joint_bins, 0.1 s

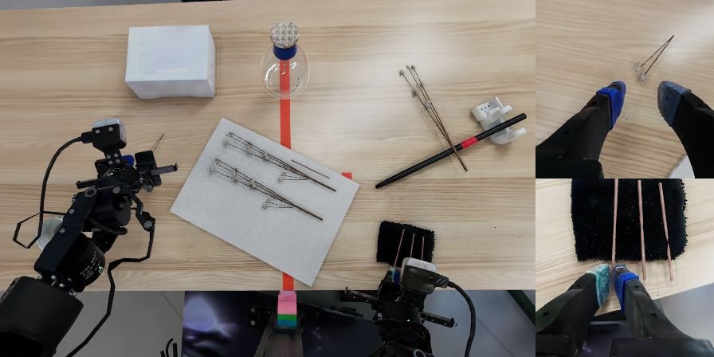R joints -45 12 -10 96 24 -23 -5, 114 -188 16, 59 -17 -79, -29 -96 -1, 1. L joints -11 -42 35 76 -56 22 26, 325 268 47, 58 10 -81, 16 -99 0, 27. Camera 146 -4 701, 20 5 -98, -1 -100 -6

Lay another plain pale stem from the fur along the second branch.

125 129 128 136 127 126 124 0 128 128 128 128 128 128 128 78
